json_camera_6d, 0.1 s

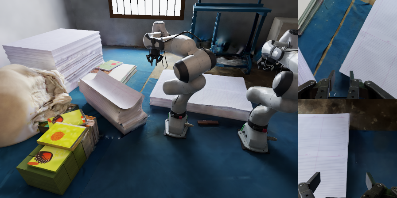R 881 -228 1314, 11 46 88, 97 16 -20, 88. L 42 -284 1422, -6 65 76, 98 -9 16, 32. Camera 938, -1 -83 -56
{"right": {"position": [0.881, -0.228, 1.314], "rotation": [0.228, -0.873, 0.431, 0.968, 0.156, -0.198], "gripper": 0.088}, "left": {"position": [0.042, -0.284, 1.422], "rotation": [-0.175, -0.758, 0.628, 0.982, -0.094, 0.161], "gripper": 0.032}}

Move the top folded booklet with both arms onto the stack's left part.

{"right": {"position": [0.881, -0.228, 1.314], "rotation": [0.228, -0.873, 0.431, 0.968, 0.156, -0.198], "gripper": 0.088}, "left": {"position": [-0.051, -0.281, 1.410], "rotation": [-0.356, -0.643, 0.678, 0.926, -0.144, 0.350], "gripper": 0.032}}
